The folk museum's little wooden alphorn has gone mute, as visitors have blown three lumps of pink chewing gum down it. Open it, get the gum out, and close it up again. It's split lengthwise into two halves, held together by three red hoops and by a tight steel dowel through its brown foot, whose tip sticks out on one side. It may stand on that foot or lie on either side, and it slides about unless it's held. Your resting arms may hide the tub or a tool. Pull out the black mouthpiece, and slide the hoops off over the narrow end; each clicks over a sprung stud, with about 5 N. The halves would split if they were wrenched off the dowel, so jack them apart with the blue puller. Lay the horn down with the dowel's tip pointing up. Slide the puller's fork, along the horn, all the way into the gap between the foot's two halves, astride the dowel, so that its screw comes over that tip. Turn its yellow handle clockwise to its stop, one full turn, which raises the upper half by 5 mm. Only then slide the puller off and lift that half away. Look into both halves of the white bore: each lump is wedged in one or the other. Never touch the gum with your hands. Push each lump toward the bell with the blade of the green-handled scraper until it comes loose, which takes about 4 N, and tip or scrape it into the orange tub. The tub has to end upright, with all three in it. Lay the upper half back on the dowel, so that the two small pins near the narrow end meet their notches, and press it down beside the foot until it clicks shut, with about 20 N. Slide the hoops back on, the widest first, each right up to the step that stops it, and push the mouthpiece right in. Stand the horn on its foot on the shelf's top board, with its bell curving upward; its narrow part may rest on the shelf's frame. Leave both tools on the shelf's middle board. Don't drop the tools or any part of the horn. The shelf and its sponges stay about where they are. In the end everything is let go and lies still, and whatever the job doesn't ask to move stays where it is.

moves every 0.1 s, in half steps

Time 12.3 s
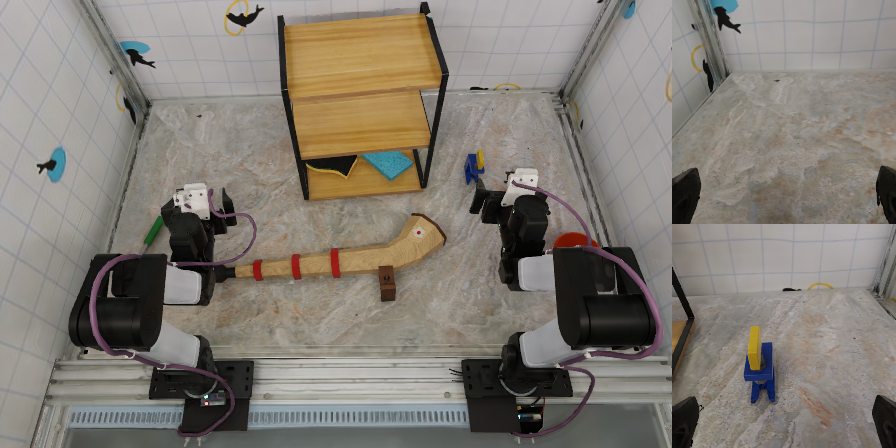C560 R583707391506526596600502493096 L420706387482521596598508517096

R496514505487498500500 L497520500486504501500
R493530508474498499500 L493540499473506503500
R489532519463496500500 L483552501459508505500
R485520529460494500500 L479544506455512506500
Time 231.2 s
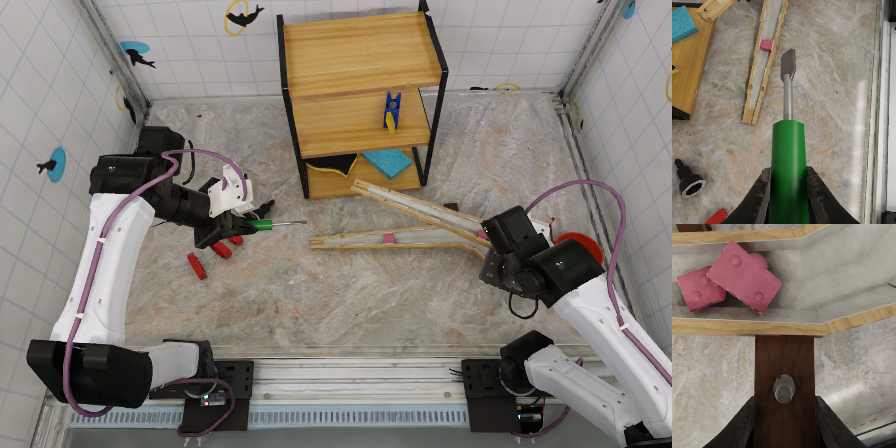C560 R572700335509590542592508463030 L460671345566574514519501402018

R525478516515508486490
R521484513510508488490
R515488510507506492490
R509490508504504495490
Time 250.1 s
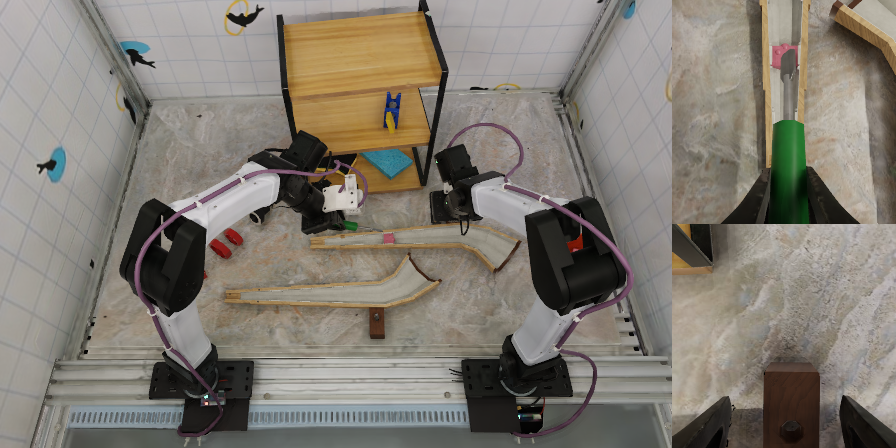C560 R558728385505591541600493503060 L497712367552585502502502400018

R507528492491502498500 L469534500499504504490
R507528492491502498500 L480524496
R505524494491502498481 L487518494
R504514495496502499481 L488516492
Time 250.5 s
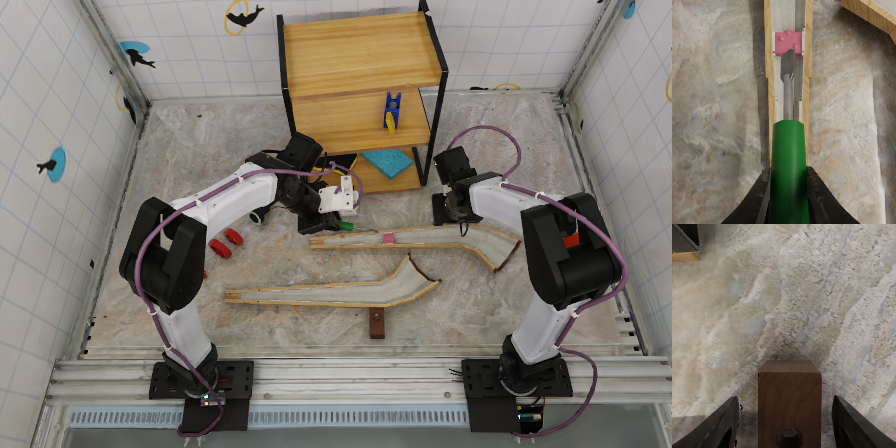C560 R559731385506592538600492503046 L495713368552585503501502400018

R501506498497502500490 L488518492
L488518492
L488514492
L493508496
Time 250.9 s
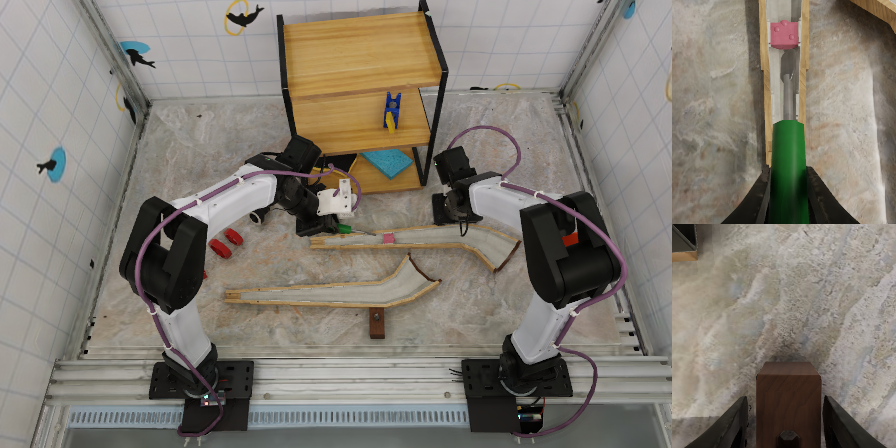C560 R559731385506592538600492502041 L494715367551586502500502400018

R500502497497500500476 L498508499
R500502497498500499476 L504512501
R501502496498500499487 L506520502500498500490
R501502496498500499488 L509522502
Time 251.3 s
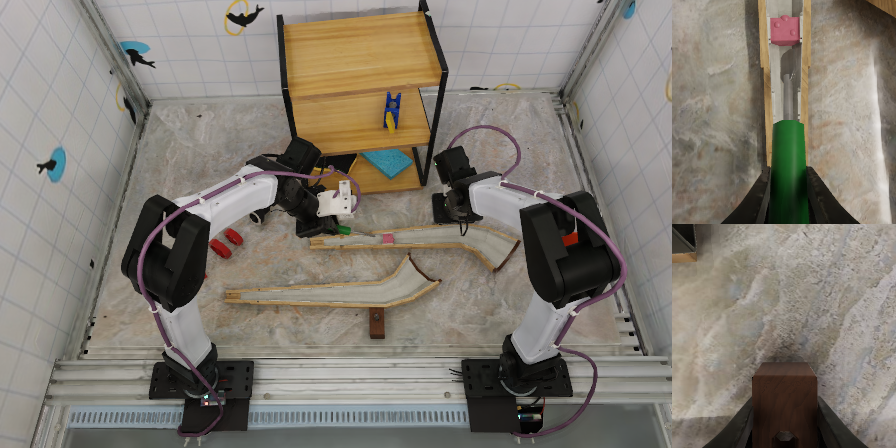C560 R559731385507592538600492502030 L494717368551586501500501400018

R501502496497500500487 L509516502
R501502496 L509512502
R501502496 L510514501
R501502496 L507516498
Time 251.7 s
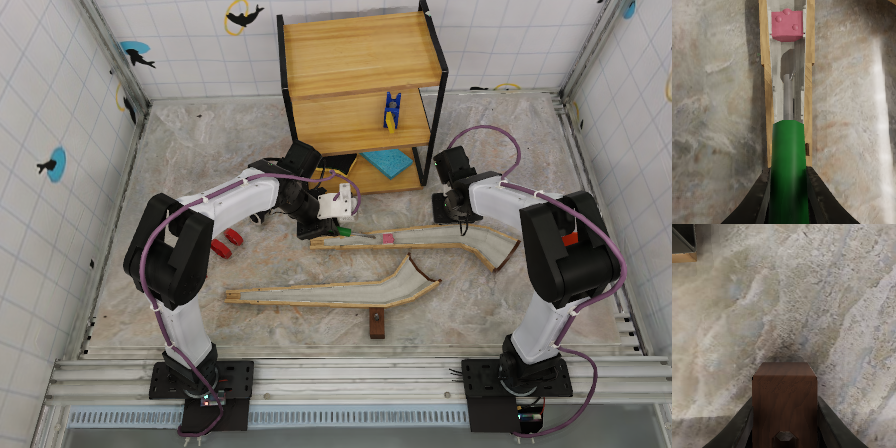C560 R559731385507592538600492502030 L494720368551586502500502400018

L507514498
L507512498
L508514497499498502490
L507512495
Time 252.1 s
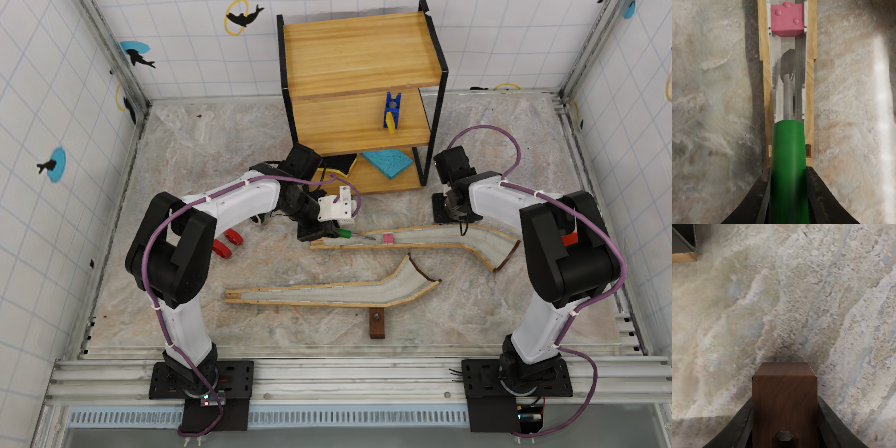C560 R559731385507592538600492502030 L494722368551586502500502400018

L507510495
L507504495
L507502495
L507502495
L507502495
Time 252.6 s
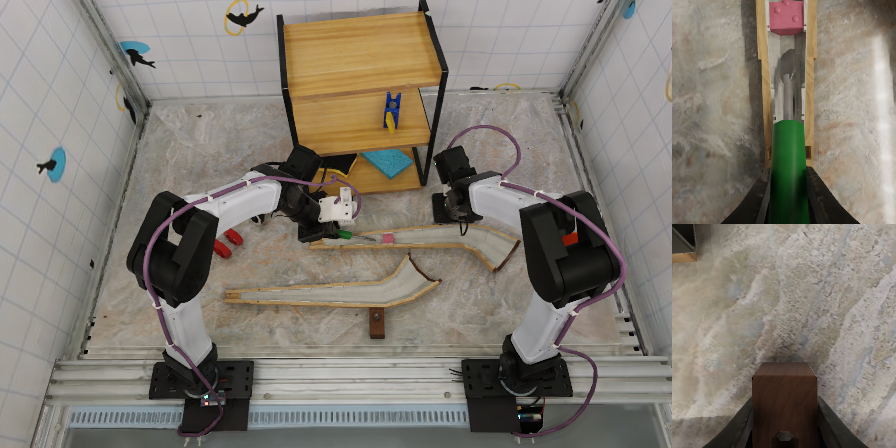C560 R559731385507592538600492502030 L495722368551586502500502400018

L504502495
hold
hold
hold
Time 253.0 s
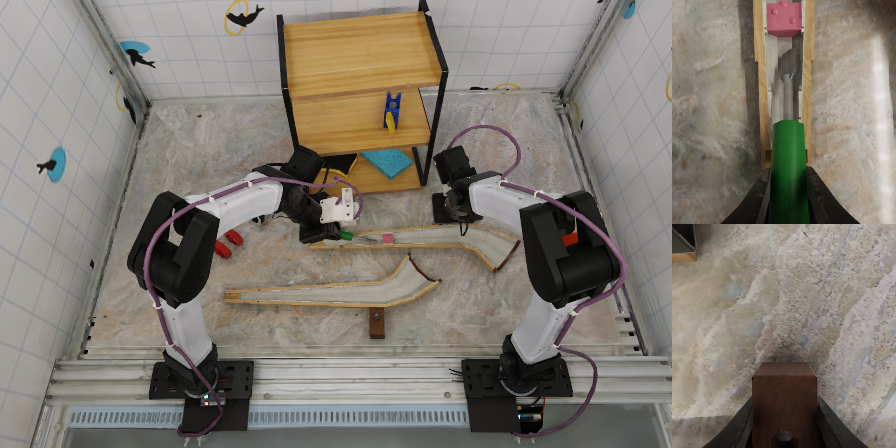C560 R559731385507592538600492502030 L495723367551586502501501400018

hold
hold
L502504501
L504508501
L506512502
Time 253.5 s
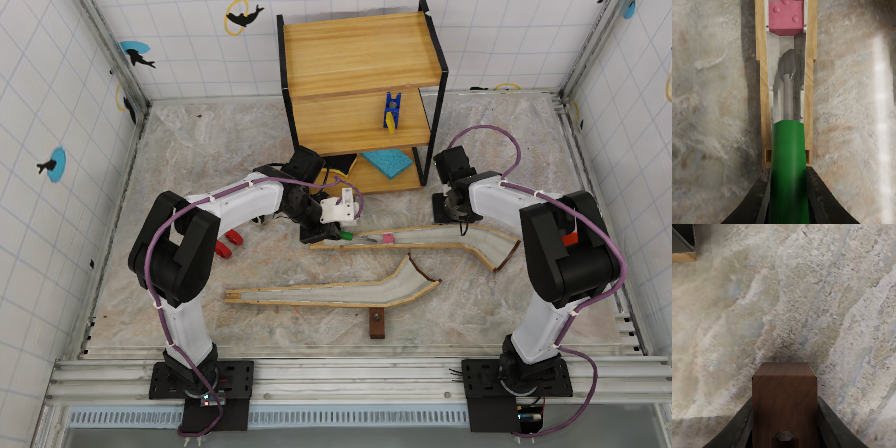C560 R559731385507592538600492502030 L495723368551586502501501400018

L506512500497500500490
L504508501
L503508500
L508508499
L513508500
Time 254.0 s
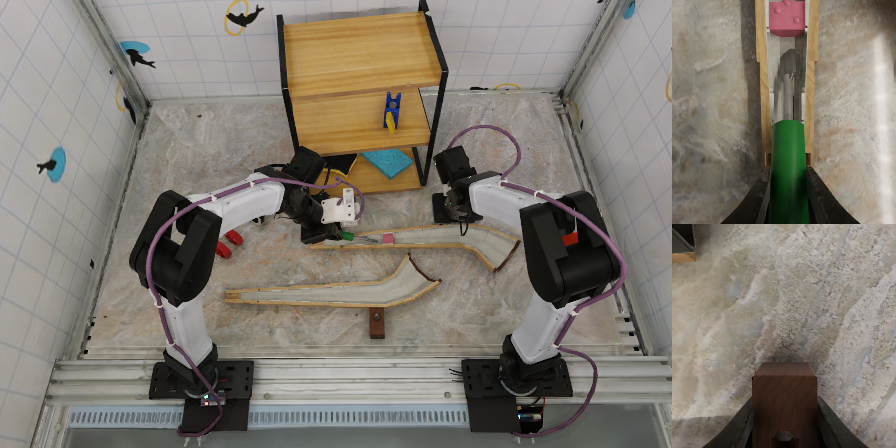C560 R559731385507592538600492502030 L496724368551586502502501400018

L523506501
L528506501
L533504499
L533504499
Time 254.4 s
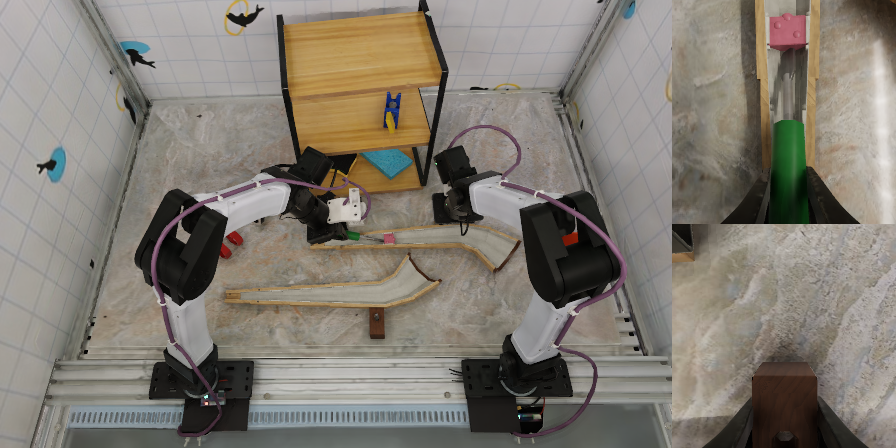C560 R559731385507593537600492502030 L499724368551586502502501400018

L533502499
R496500499 L537502500
R494500500 L544502501
R494500500 L547502501
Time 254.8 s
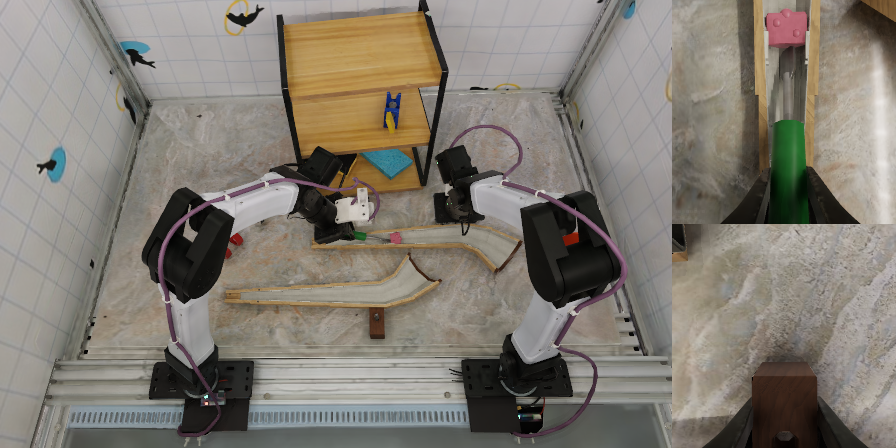C560 R560731385507593537600492501030 L503724368551586501502500400018

L541500501
L537498503
L540498503
L539498504
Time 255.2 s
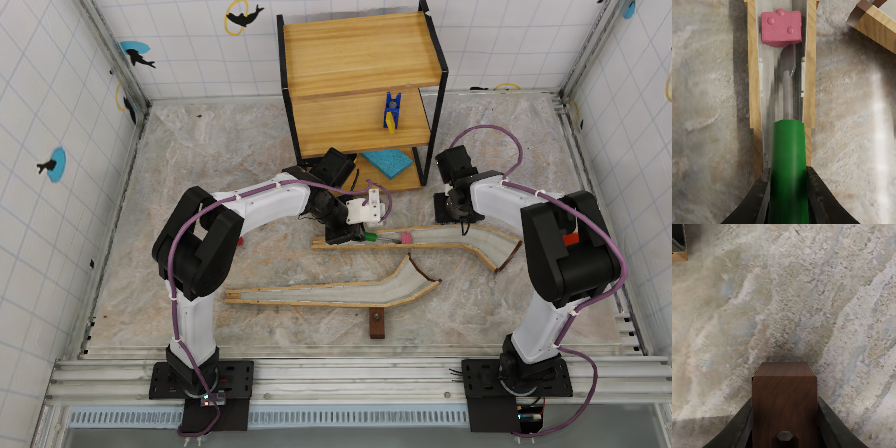C560 R560731385507593537600492501030 L509724367551586501501500400018

L542496507
L544496507500498500490
L547494506
L547494506
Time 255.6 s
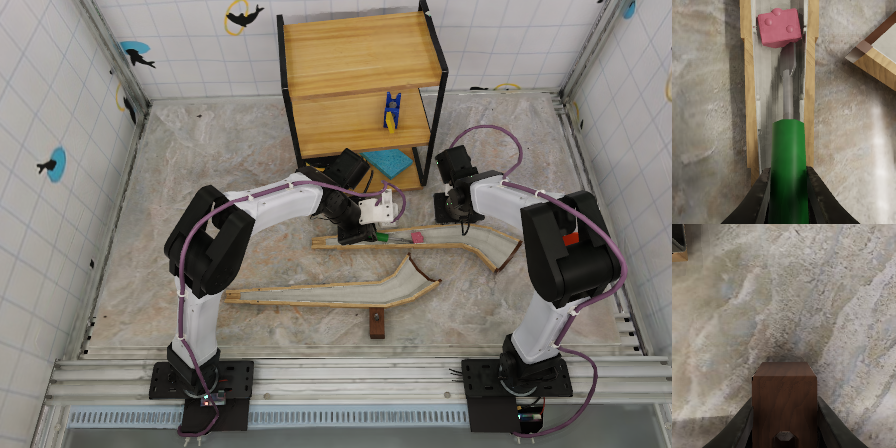C560 R560731385507593537600492501030 L515724367551586500501500400018

L549492508
L549492508
L546490508
L544490507
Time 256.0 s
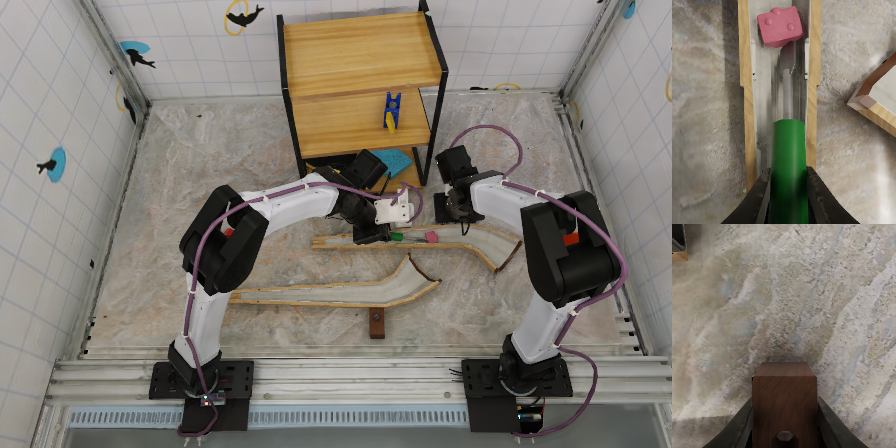C560 R560731385507593537600492501030 L523724367551586501501500400018

L539488507
L534488506
L522488505
L512490505
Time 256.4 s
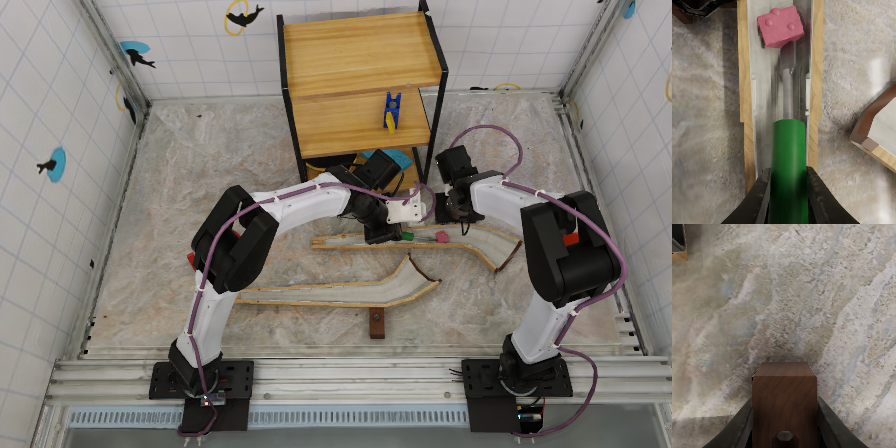C560 R560731385507593537600492501030 L528724367551586501501500400018

L503490505
L502490507
L490484505502502501490
L480478504
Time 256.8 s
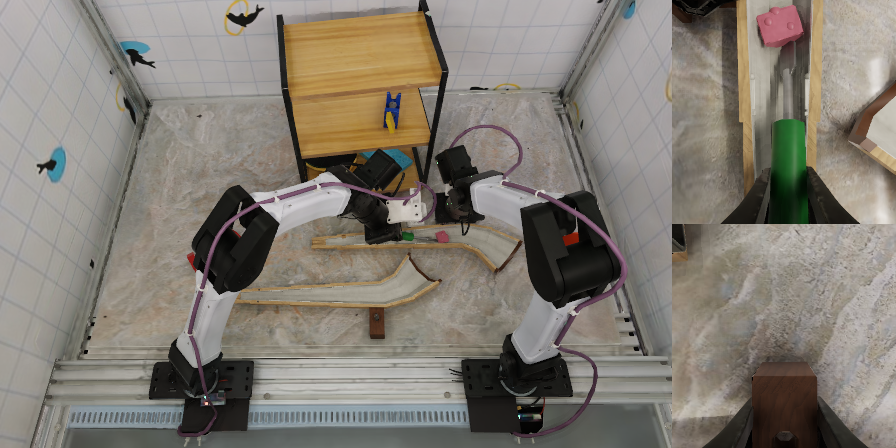C560 R560731385507593537600492501030 L528724367551586500501500400018

L470460501500502503490
L464440496
L450418491500504500490
L439396488502504494490
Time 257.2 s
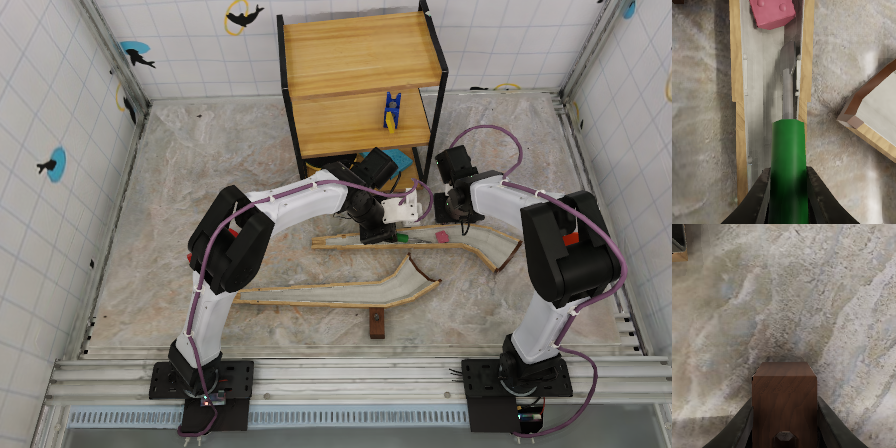C560 R560731385507593537600492501030 L524722366548588498502497400018

L428380483506506487490
L417382468506508484490
L419400462503506484490
L429418466502506486490
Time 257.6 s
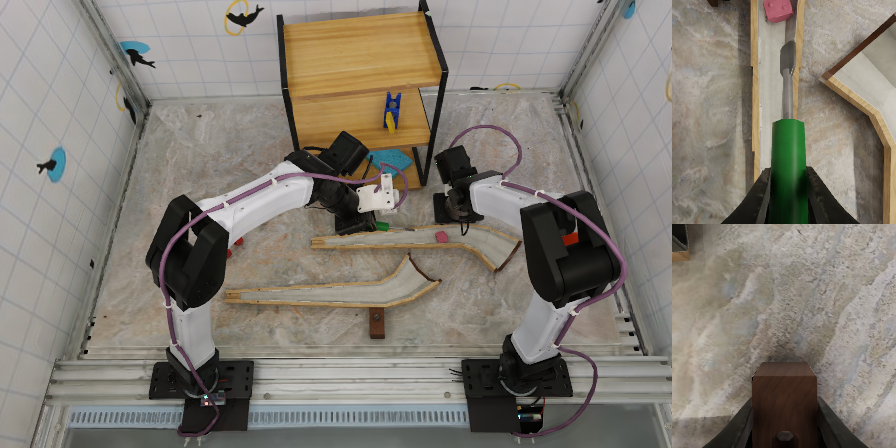C560 R560731385507593537600492501030 L512707364552586502504500400018

L458444472500508487490
L479462479501508490490
L490472481501510490490
L493474484499508492490
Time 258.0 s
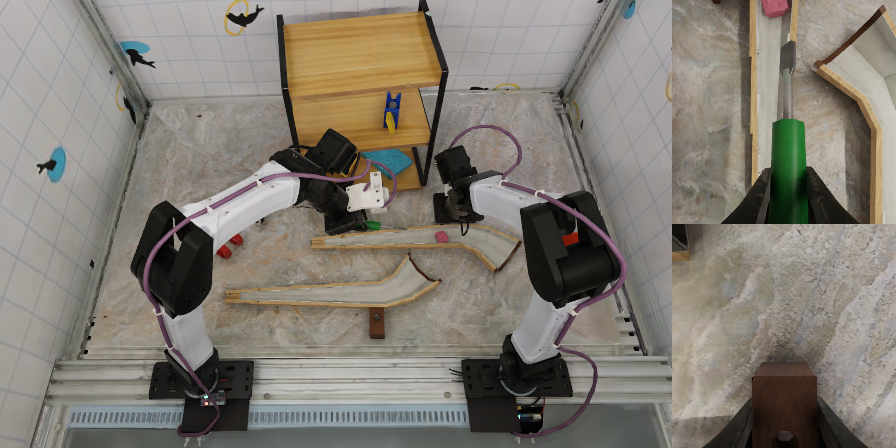C560 R560731385507593537600492501030 L509705363552585502504500400018

L495472485501508490490
L495470488501508490490
L496472489502506491490
L498480493502504494490
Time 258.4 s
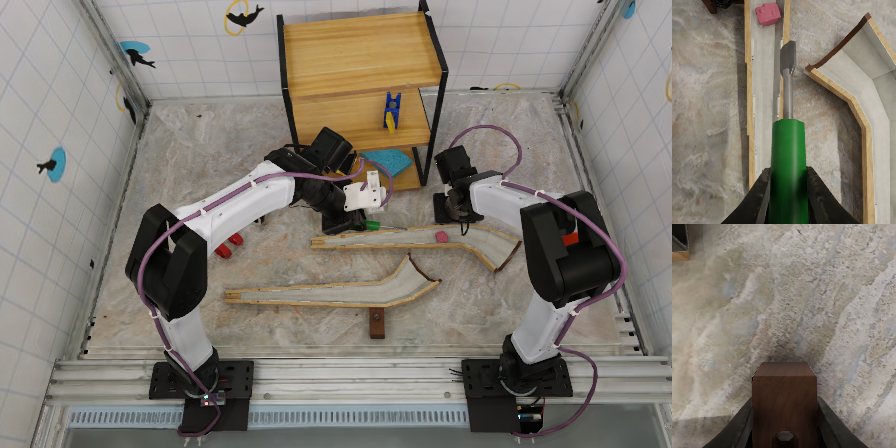C560 R560731385507593537600492501030 L509702362555583501502500400018

L498492496
hold
L498504499
hold
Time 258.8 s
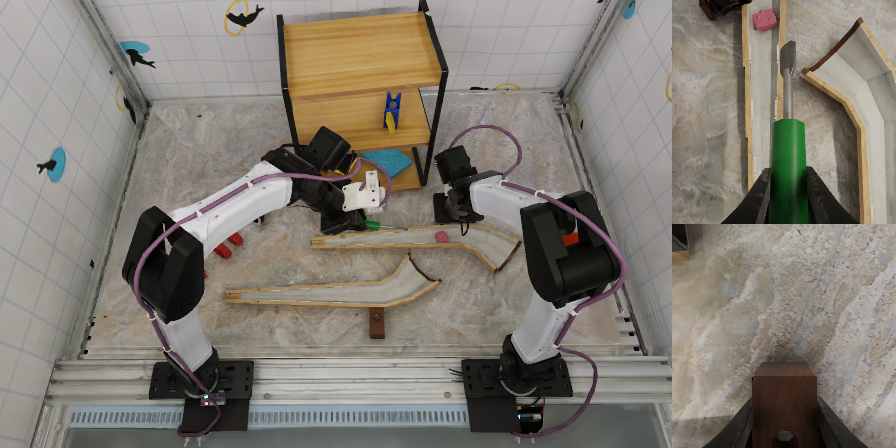C560 R560731385507593537600492501030 L508701361556583501500500400018

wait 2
L502494513504486498490
L505486522507472495490
L504476530512458492490
L507462538519448490490
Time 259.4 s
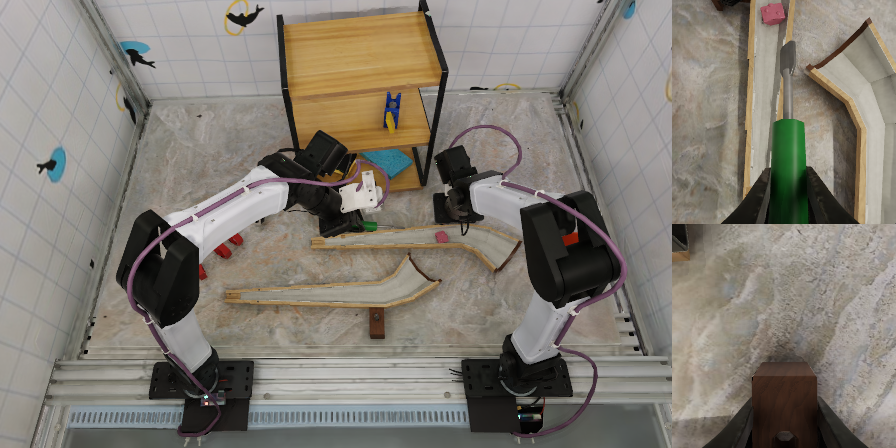C560 R560731385507593537600492501030 L507701361556582506511500401018

L508454543523442488490
L511454546525440487490
L509456548526440485490
L505458549526438482490
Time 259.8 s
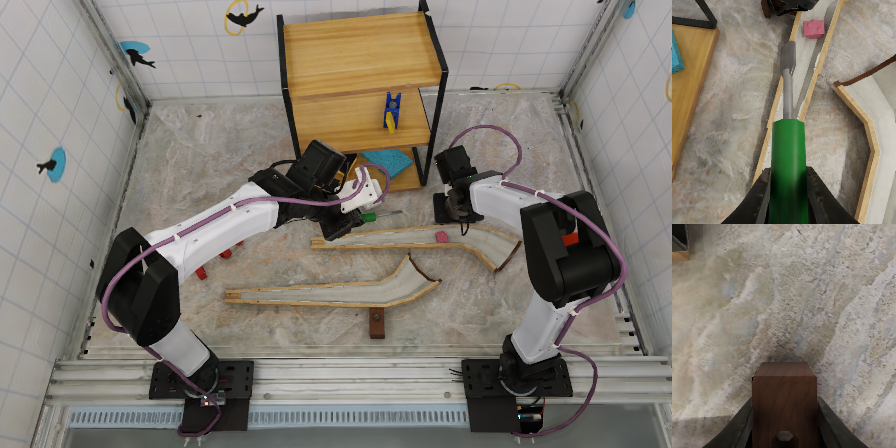C560 R560731385507593537600492501030 L507698363555580524533506406018

L502456549527436481490
L502452549528436479490
L501448551530436478490
L498446551531434476490
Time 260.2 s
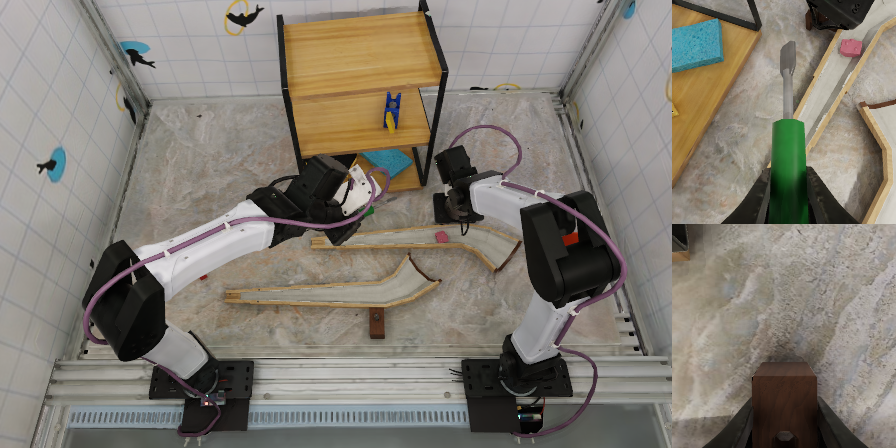C560 R560731385507593537600492501030 L506696364551575543555510417018

L494446550531434476490
L491444548531434474490
L489442546532434472490
L486442544533434471490
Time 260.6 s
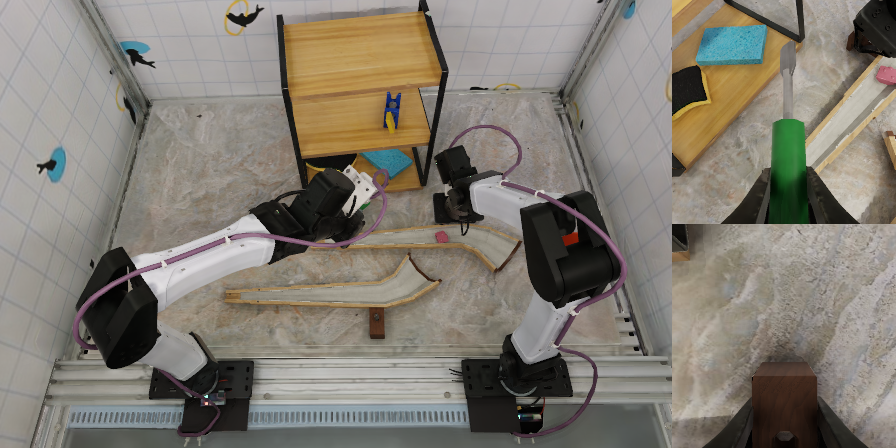C560 R560731385507593537600492501030 L505694367542568560573513433018

L483440541534434469490
L482440540534432469490
L477438539536432467490
L474438536537434466490
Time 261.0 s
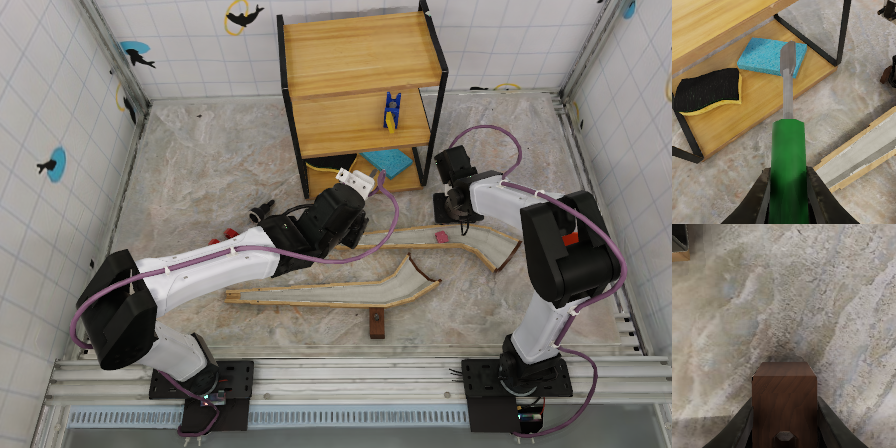C560 R560731385507593537600492501030 L503691368531559575588513454018

L470446535537434466490
L470448532537434466490
L477450536534440466490
L483460538530446471490
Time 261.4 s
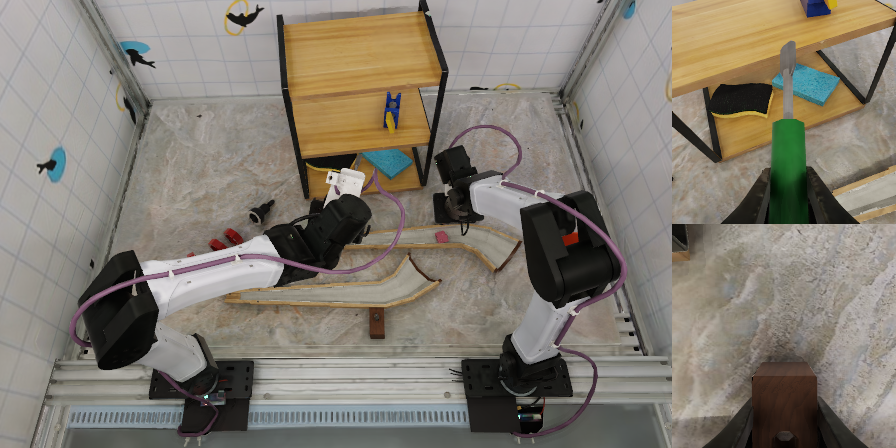C560 R560731385507593537600492501030 L500687371519547586597507476018

L488474563525458477490
L497478584523466483490
L503472600521476484490
L507462614520480486490
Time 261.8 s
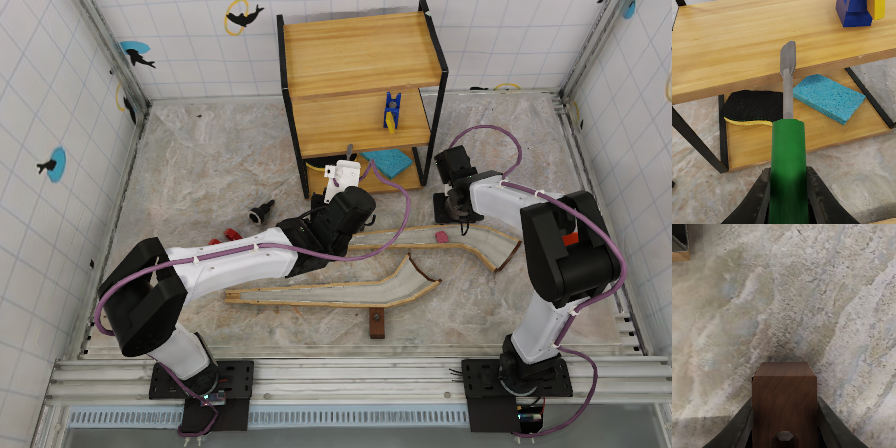C560 R560731385507593537600492501030 L498690380509544589599505487018

L513456598519488487490
L521460595518494489490
L523468596515496492490
L522472579512496492490
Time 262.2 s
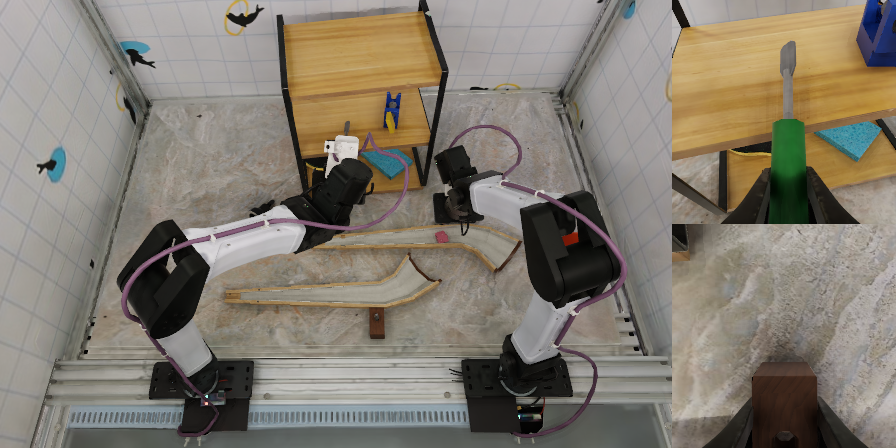C560 R560731385507593537600492501030 L498688393507542591599503490018

L519472577512496492490
L517472575514496493490
L518472584515494492490
L514478585514492493490
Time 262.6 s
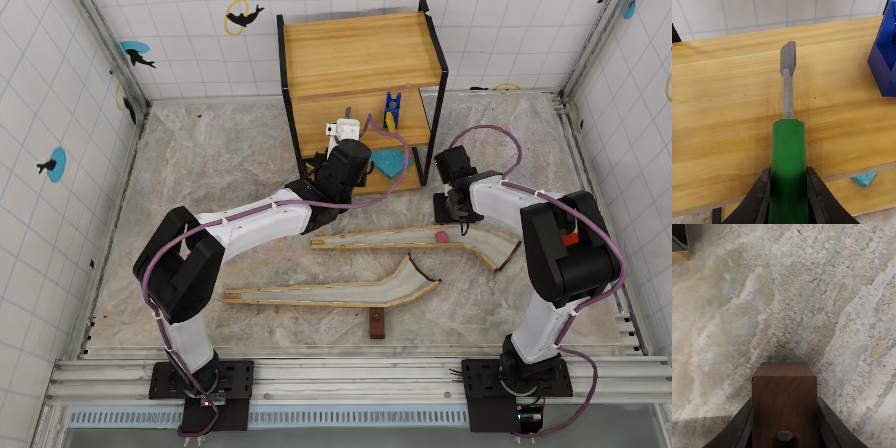C560 R560731385507593537600492501030 L499688403507542591600503491018

L512482569514494493490
L514482554515494492490
L513488540514494493490
L511494536511494493490
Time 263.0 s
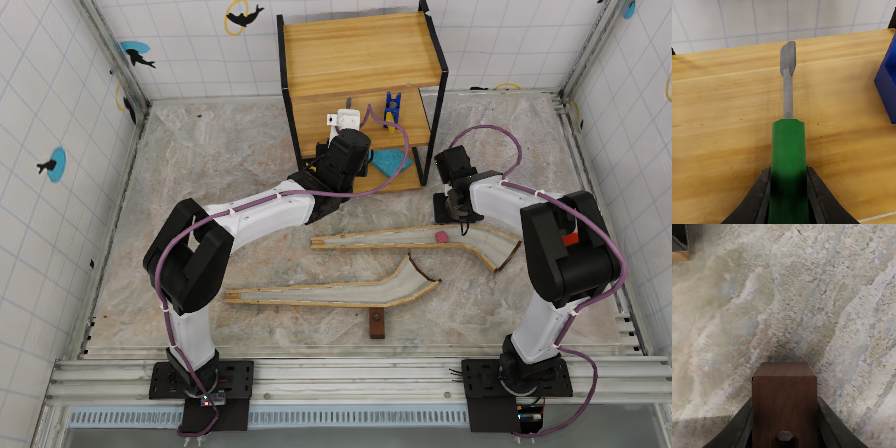C560 R560731385507593537600492501030 L500688408507540591600502491018

L508496531510494495490
L506498526508494497490
L505498525508494497523
L505498525507494498523
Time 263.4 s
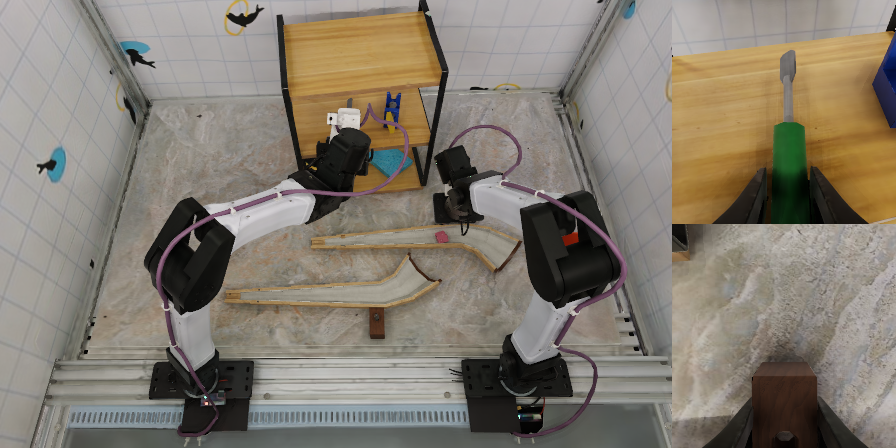C560 R560731385507593537600492501030 L500688408508540591600501491031

L505498525507494498516
L506494524508494497500
L504490520508494497500
L500486513508494497500
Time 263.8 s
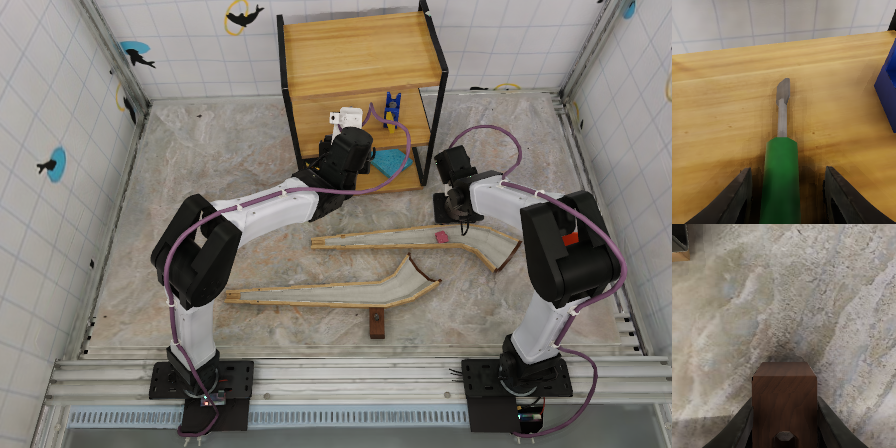C560 R560731385507593537600492501030 L501689411508539592600500491039

L496486507507494498500
L495488506506494500500
L492492482503494500500
L488496458502494501500
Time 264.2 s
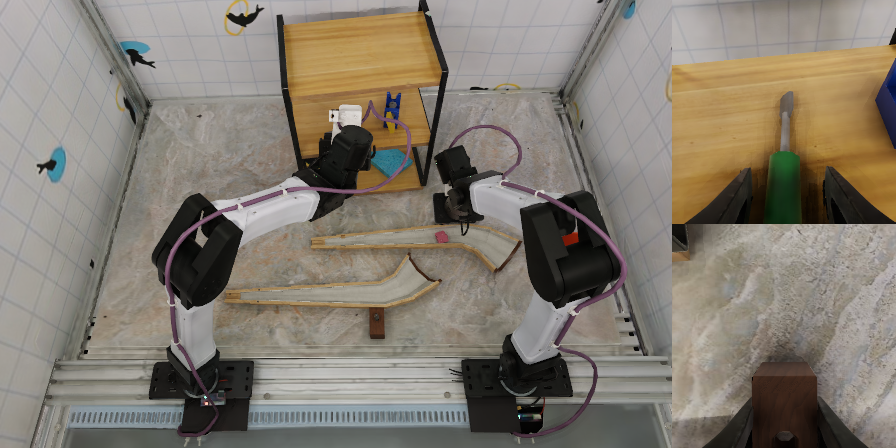C560 R560731385507593537600492501030 L500687411506536593600500494039

R501490496 L490500428
R503480490496500499490 L491502403497500497500
R503476490 L496488410497502495500
R505454488 L492484411491506492500
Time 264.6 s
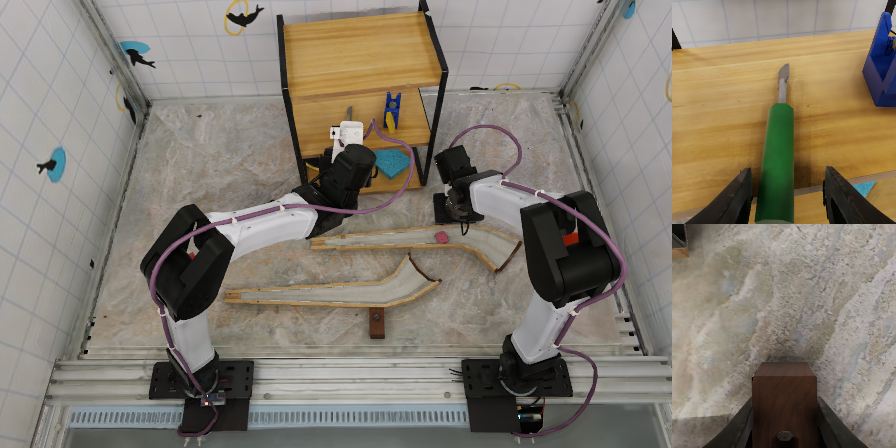C560 R560731384508593536600491501030 L501687401506536593600501493039

R506434487496498499490 L483484412484510491500
R510406488497496500490 L478474412475520486500
R511382496503492505490 L482460416469530481500
R516360509511488512490 L488456421464538474500
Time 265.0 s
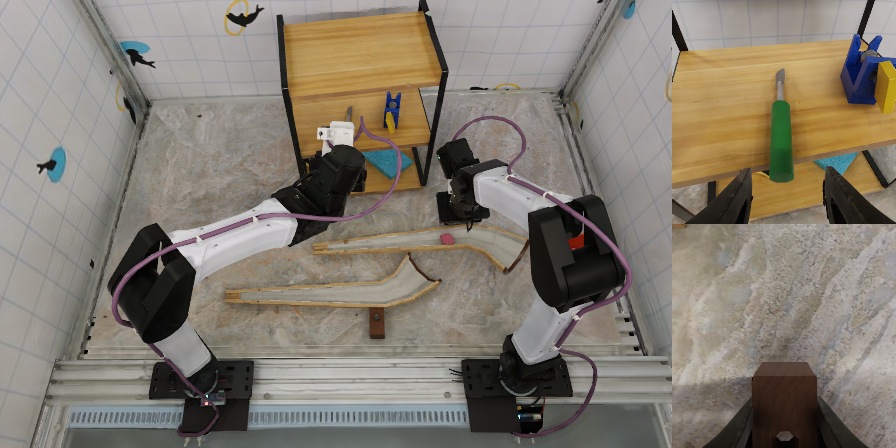C560 R561724381508595529599490504030 L499678392516539590599493486039

R524352512515488516490 L488462421460540473500
R532360512517484517490 L488464421457542474500
R536372510517480517490 L492456417457544471500
R550398506517476520490 L495446411456546468540
